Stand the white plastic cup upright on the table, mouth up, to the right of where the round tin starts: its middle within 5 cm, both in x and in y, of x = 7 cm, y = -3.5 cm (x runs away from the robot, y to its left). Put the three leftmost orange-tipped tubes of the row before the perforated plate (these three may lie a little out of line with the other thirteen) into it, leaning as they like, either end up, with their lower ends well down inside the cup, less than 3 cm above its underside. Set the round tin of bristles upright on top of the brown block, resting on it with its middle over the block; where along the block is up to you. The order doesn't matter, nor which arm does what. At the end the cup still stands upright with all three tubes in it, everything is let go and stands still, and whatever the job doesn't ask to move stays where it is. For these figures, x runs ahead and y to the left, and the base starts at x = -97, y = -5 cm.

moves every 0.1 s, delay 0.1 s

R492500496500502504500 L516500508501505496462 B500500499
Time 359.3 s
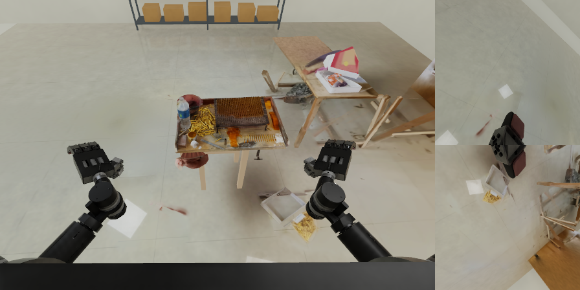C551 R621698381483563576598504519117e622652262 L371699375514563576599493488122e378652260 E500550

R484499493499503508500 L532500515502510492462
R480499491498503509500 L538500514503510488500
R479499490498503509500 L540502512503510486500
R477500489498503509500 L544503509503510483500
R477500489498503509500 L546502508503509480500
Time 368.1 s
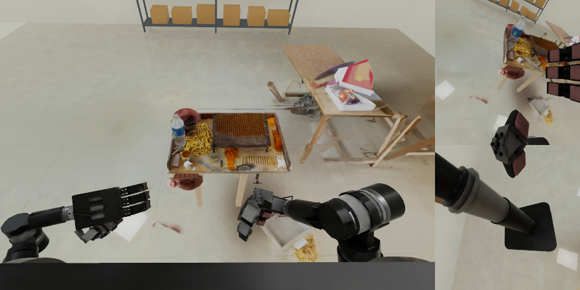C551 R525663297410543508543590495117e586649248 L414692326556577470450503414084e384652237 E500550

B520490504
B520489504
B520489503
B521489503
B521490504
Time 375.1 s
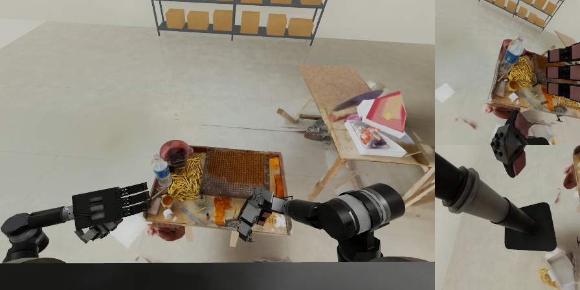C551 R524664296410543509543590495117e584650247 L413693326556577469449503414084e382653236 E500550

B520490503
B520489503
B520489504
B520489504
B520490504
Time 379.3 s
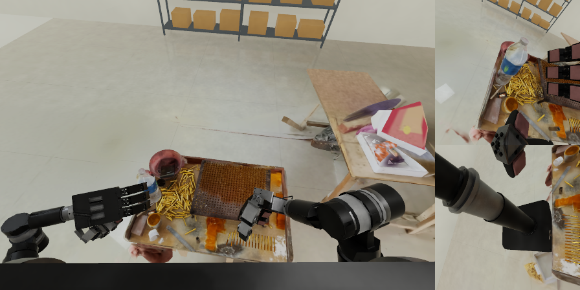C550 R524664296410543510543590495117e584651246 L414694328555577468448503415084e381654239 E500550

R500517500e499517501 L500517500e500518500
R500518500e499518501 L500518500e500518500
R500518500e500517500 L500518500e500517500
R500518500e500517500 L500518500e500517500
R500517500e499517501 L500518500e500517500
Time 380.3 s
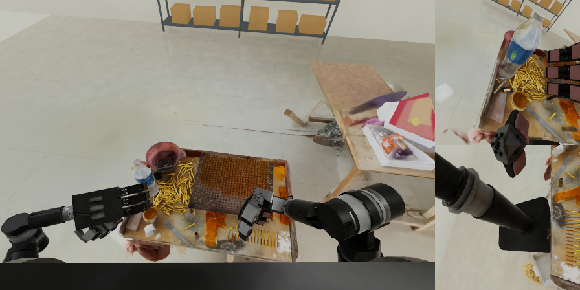C551 R527661301410543509543590495117e587648252 L416690331556577469449503414084e384651242 E500550

R500518500e500518501 L500518500e500518500
R500518500e500518500 L500518500e500518500
R500518500e500517500 L500517500e500517500
R500512500e500511500 L500511500e500511500
R500506500e499505500 L500506500e500506500
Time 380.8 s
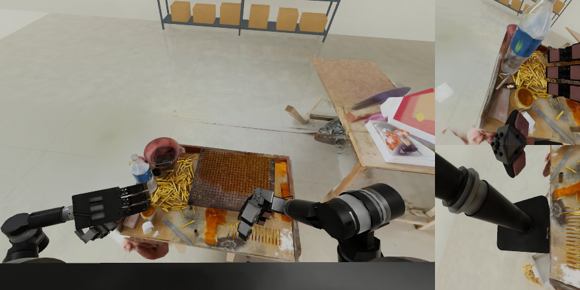C551 R522664295410543508543590495117e583651246 L412693324556577470450503414084e381654234 E500550

R500503500e499503501 L500503500e500504500
R500502500e498504502 L500503500e500505500
R500502500e497504502 L500503500e500506500
R500503500e499504501 L500503500e500504500
R500503500e500503500 L500502500e500503500
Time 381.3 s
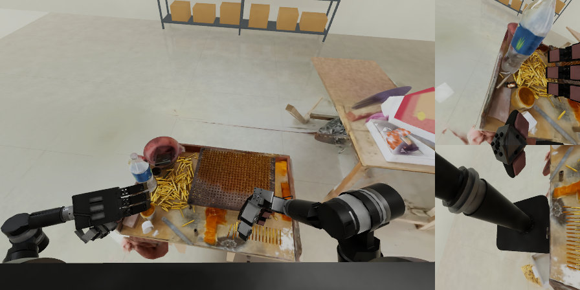C551 R525664297410543508543590495117e586651248 L415694326556577469449503414084e384654237 E500550

R500503500e499503501 L500503500e500504500
R500503500e498504501 L500503500e500505500
R500503500e497505502 L500503500e500506500
R500503500e499504501 L500504500e500505500
R500503500e499503501 L500503500e500503500
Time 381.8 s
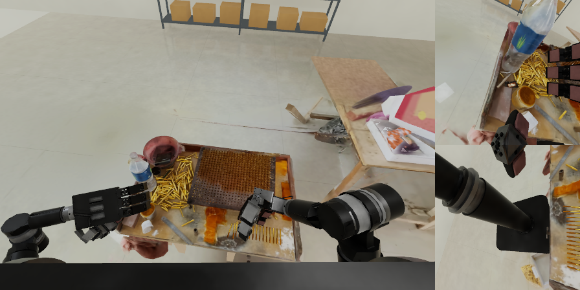C551 R526665297410543508543590495117e586651248 L415694326556577469449503414084e384654237 E500550

R500503500e499504501 L500503500e500504500
R500503499e498504502 L500503500e500505500
R500502499e497504502 Le500505500
Re498502501 Le500503500
Re499500501 Le500500500
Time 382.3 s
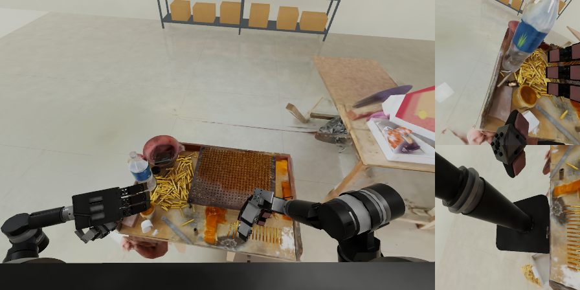C550 R523662298411544510543590494117e582648248 L413691330555577468448503415084e380651242 E500550

Re499500501 Le500500500
Re499500500 Le500500500
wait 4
L506507505
L512515511
L514517512
L514517512499499499500
L508509507
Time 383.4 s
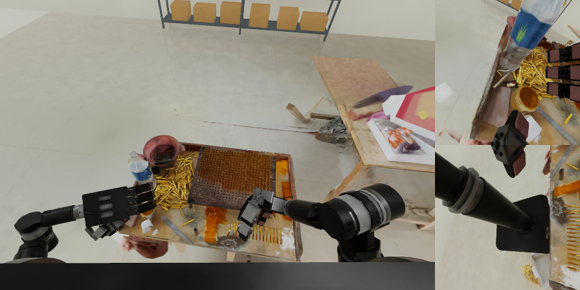C550 R523661298411544510543590494117e582648248 L417697334556577468448502415084e381651245 E500550

L502501502
hold
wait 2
L504508507
L508515513501501501500
L507516511
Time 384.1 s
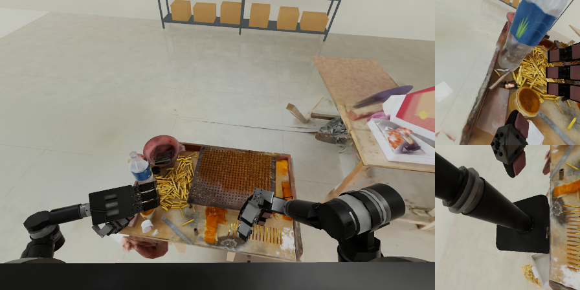C550 R523661298411544510543590494117e582648248 L419700337556577469448502414084e382651248 E500550

L504516508
L502516504
L502514501
L503511501
L505508502
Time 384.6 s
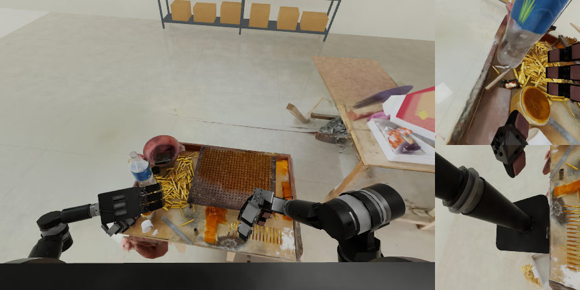C550 R523661298411544510543590494117e582648248 L422708340555577469448503415084e382650253 E500550

L503504501
hold
hold
hold
L500501501500500500473
L500501501499499499473
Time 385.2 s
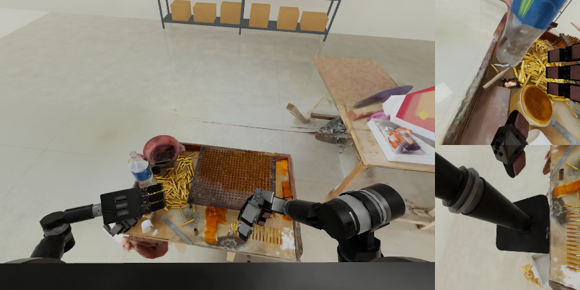C550 R523661298411544510543590494117e582648248 L423710341555577468448503415071e382650253 E500550

hold
hold
L501498500
L501495500
L501489500
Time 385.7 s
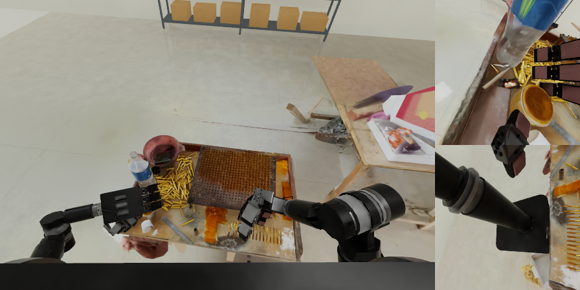C550 R523661298411544510543590494117e582648248 L423709341556577468448502414057e382650253 E500550

L501483500
L500481500
L499481500
L490486498500501500500
L483492496500502500500
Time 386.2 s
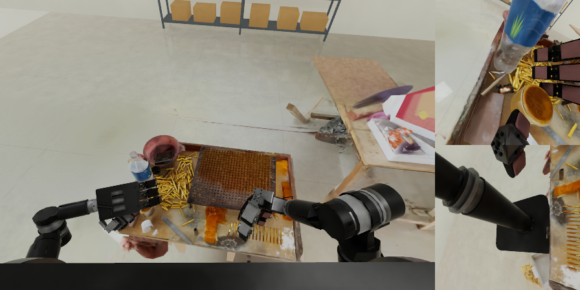C550 R523661298411544510543590494117e582648248 L422700340556577468448502415057e383650251 E500550

L478497493500503500500
L475499490500504500500
L475500489500504500500
L476501489500504500500
L485506494
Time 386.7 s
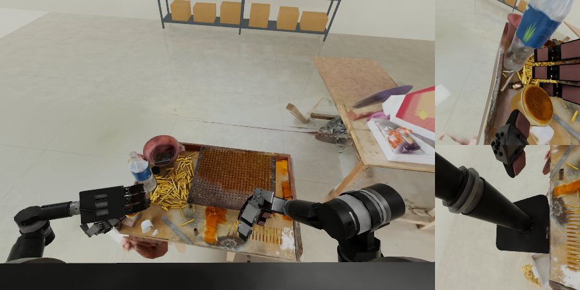C550 R523661298411544510543590494117e582648248 L410699335553577464442502419057e375650252 E500550

L496510500
L500510500
L500508500
L500506500
L500505500
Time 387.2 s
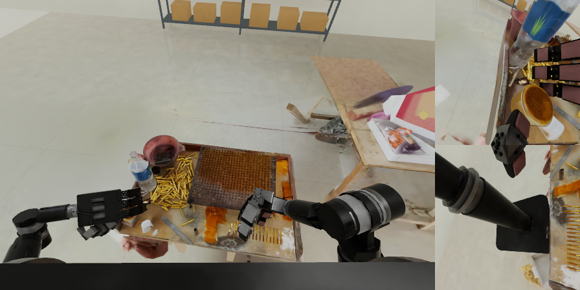C550 R523661298411544510543590494117e582648248 L408703334553577464441503420057e372649253 E500550

L500503501
hold
hold
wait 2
L499500499500500500526
L498500498500500500526
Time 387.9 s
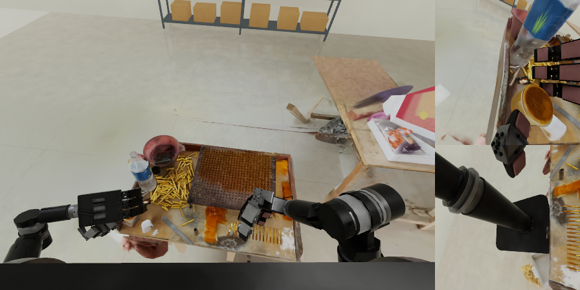C550 R523661298411544510543590494117e582648248 L408704334553577464441502420066e372649253 E500550

L498501497500500500507
L499501497
L498485497
L498470497
L504475492507503503500
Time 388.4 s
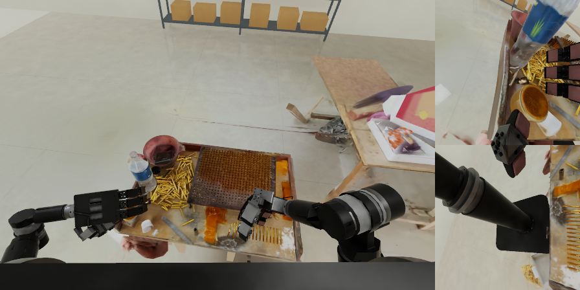C550 R523661298411544510543590494117e582648248 L407699333553577463441502420082e372649251 E500550

L510483487514505507500
L515496483518507510500
L518508483521509511500
L519511481520509511500
L518510481519509511500
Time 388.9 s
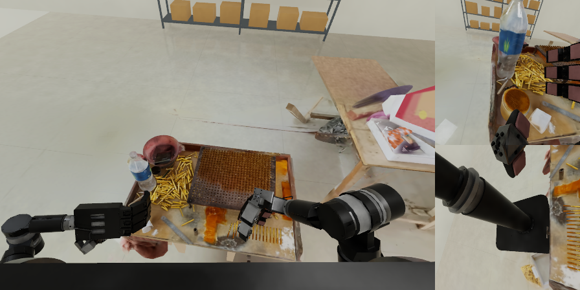C550 R523661298411544510543590494117e582648248 L413694326536592486430516431082e376651237 E500550

L518510481520509511500
L518511482520509511500
L510507488510505506500
L503502495
hold
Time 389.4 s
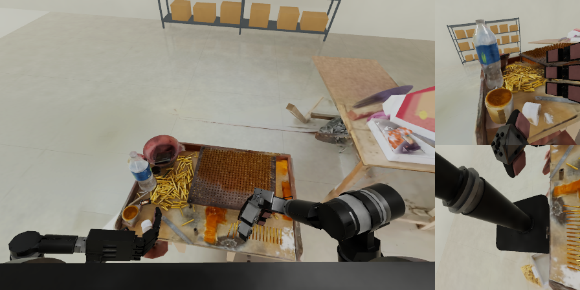C550 R523661298411544510543590494117e582648248 L421698319520597511418522447082e378650223 E500550

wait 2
L508507508500496499487
L516513516500493499487
L513518511500496500500
L506521505
L502521501
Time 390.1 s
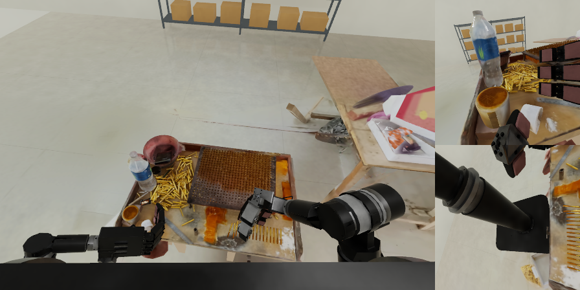C550 R523661298411544510543590494117e582648248 L425704323520597512422523442068e382651224 E500550

L501520500
L502516501
L503512502
L502507501
L500502500
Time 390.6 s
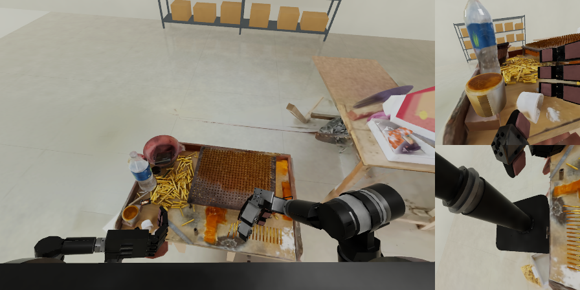C550 R523661298411544510543590494117e582648248 L426713324520597512422523442068e383651227 E500550

hold
hold
L500499500500499500468
L500499500500499500468
hold
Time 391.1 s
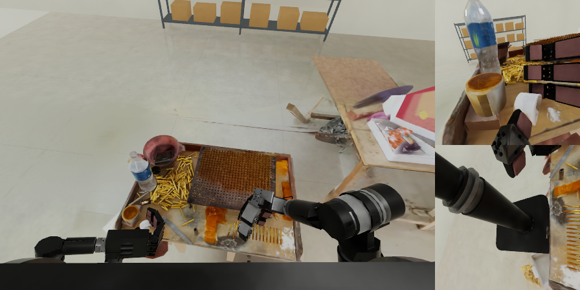C550 R523661298411544510543590494117e582648248 L426713324519597512422523441037e383651226 E500550

hold
L500491500
L500482500
L504482499496496494500
L507485499492492489500
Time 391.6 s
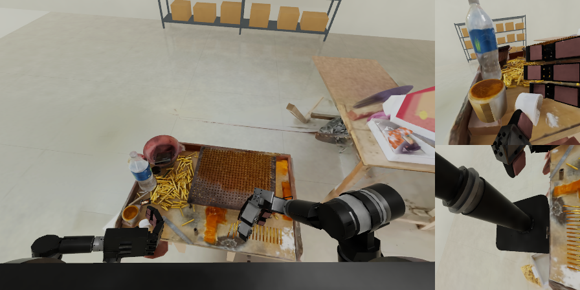C550 R523661298411544510543590494117e582648248 L427708324521597511423523440036e384651225 E500550

L509492499489489485500
L510498499487488482500
L511501499487487482500
L510501500487487483500
L510501499486488482500
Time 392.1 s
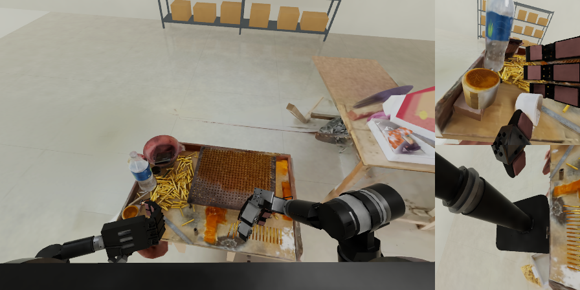C550 R523661298411544510543590494117e582648248 L432705323549587497446527420036e392650225 E500550

L509501499487488482500
L509502499487487482500
L509502499486487482500
L508502499486488482500
L508503499487488482500
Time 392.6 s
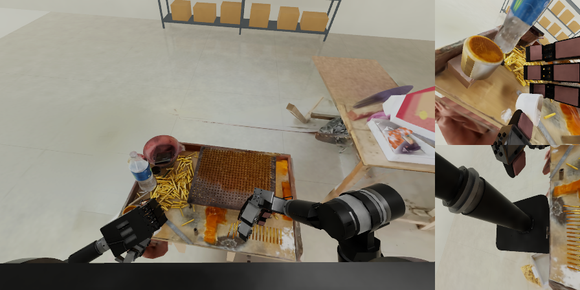C550 R523661298411544510543590494117e582648248 L436706323577564491475517405036e402649225 E500550

L508504499487487482500
L508504498487487482500
L506508498490491487500
L503513499494494492500
L501508500497497496500
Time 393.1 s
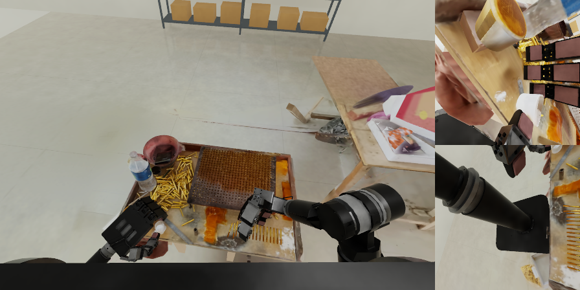C550 R523661298411544510543590494117e582648248 L440710322593537498498499400036e409647225 E500550

hold
hold
hold
L500504500
L500509500
L499509500
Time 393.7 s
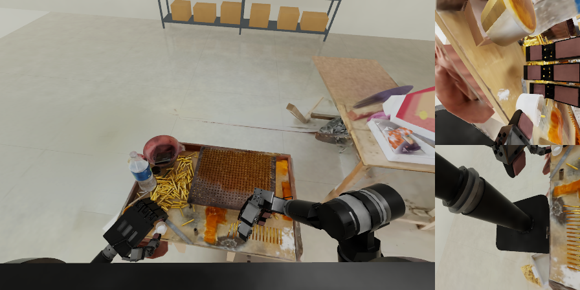C550 R523661298411544510543590494117e582648248 L440712322594535498499497400036e408647227 E500550

L499507500
L498505500
L497503500
L496503500
L496503500
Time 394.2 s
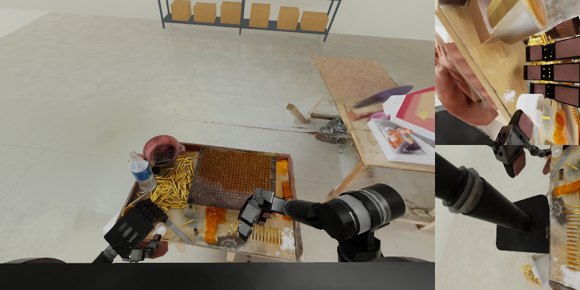C550 R523661298411544510543590494117e582648248 L439715322594535498499497400036e406648229 E500550

L498502500
hold
hold
hold
L499500499500500500528
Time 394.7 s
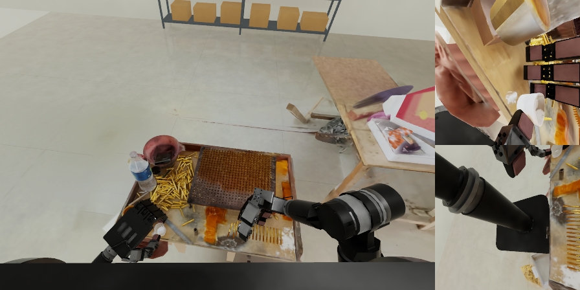C550 R523661298411544510543590494117e582648248 L439715322594535498499497400036e405648229 E500550

L499500497500500500528
L499500497500500500508
L499500497
L501497499510506514500
L502495500519512527500
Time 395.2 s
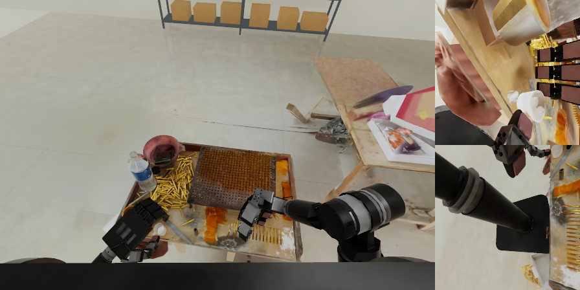C550 R523661298411544510543590494117e582648248 L438715321592540498498501400063e405648228 E500550

L503496499520514530500
L503496498521514531500
L503497498521514530500
L504498497520514530500
L504499497520513530500
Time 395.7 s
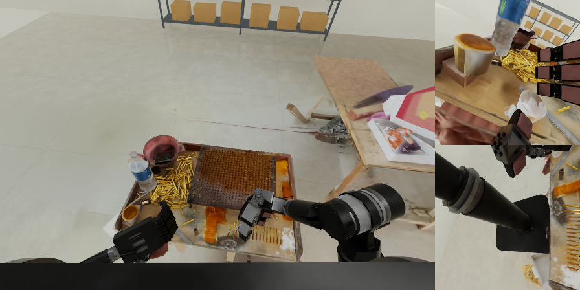C550 R523661298411544510543590494117e582648248 L440713321555584505463529412064e403648220 E500550

L504501497521513530500
L504502496521514530500
L504502496520514530500
L503501497511508517500
L501501498502502503500
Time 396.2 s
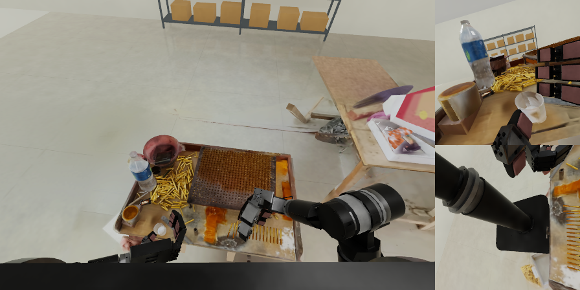C550 R523661298411544510543590494117e582648248 L441713320509594533428529437063e401646211 E500550

hold
hold
hold
hold
L500500501499499500469
L500500502499499500469
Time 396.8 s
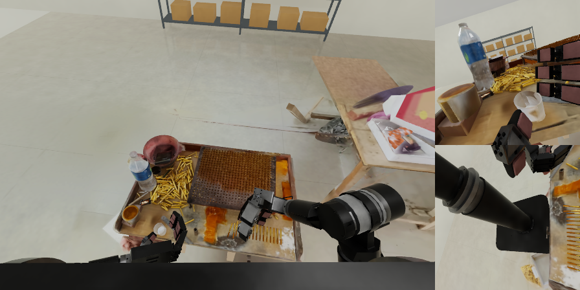C550 R523661298411544510543590494117e582648248 L441713320508594533427528438048e401646210 E500550

L500501502
L499501503
L499500502
hold
L500496500
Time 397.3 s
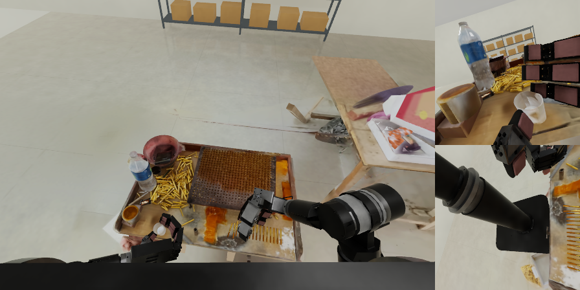C550 R523661298411544510543590494117e582648248 L441713321508594533427528437032e401646211 E500550

L500491500
L501487498
L502485496
L501492497
L500499499
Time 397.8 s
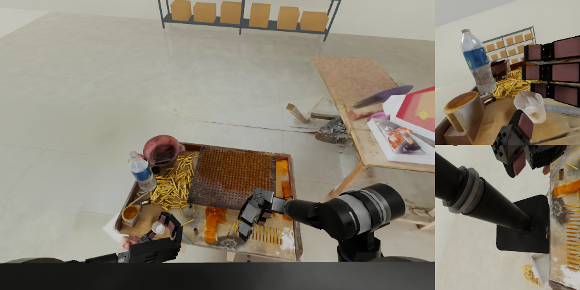C550 R523661298411544510543590494117e582648248 L441708320508594533427528437032e401645209 E500550

hold
hold
L504499493501510501500
L508499486502521502500
L506499486503523503500
Re506501509 L506499486503523502500
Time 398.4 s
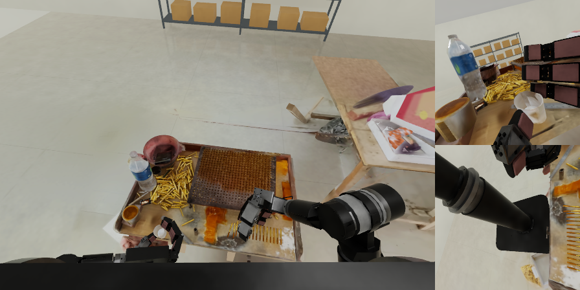C550 R523661298411544510543590494117e582648249 L444707316513594533416528454032e394648213 E500550

Re508501510 L508500486502523502500
L510500486502523502500
L518501485503522502500
L526503484503521502500
L537506487502513502500
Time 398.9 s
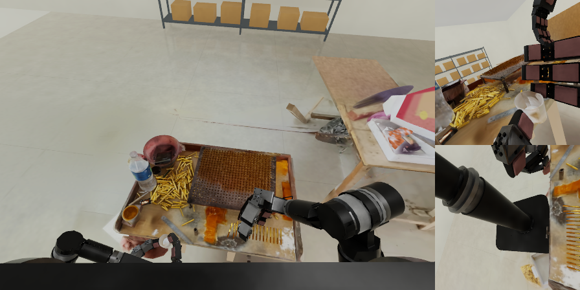C550 R523661298411543510543590494117e584648250 L452707306524593529403526496032e385651226 E500550

Re507501510 L545508490501505501500
R486505501500502501500e502500505 L548508489
R472510503500504502500 L549508489e534497497
R466512501499505503500 L549509490e534496498
R466512501499505504500 L548510491
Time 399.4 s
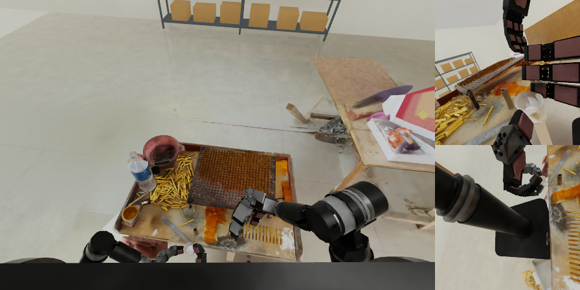C550 R515664300410541515541591492117e583648250 L476712300525593529403524504033e396651228 E500550

R467511500500504504500 L540511492
R467511500500504503500e495499501 L533512494
R470513501499504503500e497499506 L529514496
R474515502499504503500 L528516496
R484518502499503501500 L526517496
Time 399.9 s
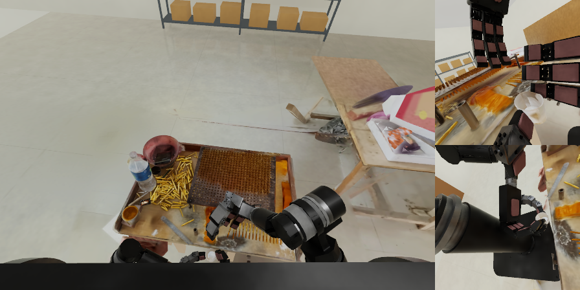C550 R498670301409535522533594489117e578647248 L495719297525593528403525504033e408649230 E500550

R492521502 L526517497
R498522503e515505507 L526517498
R501523502e518506508 L526517497
R502514502 L515510498
R501503500 L503501500
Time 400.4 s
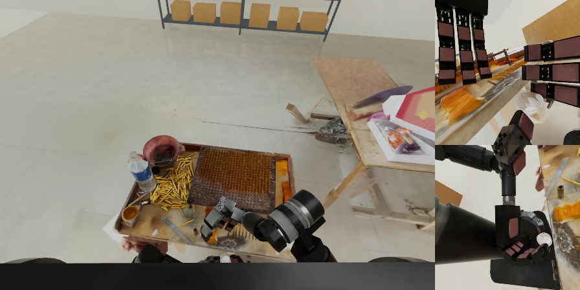C550 R494681303409535524533594488117e581648248 L508728295525593528403525505033e415648237 E500550

hold
hold
hold
hold
hold
hold
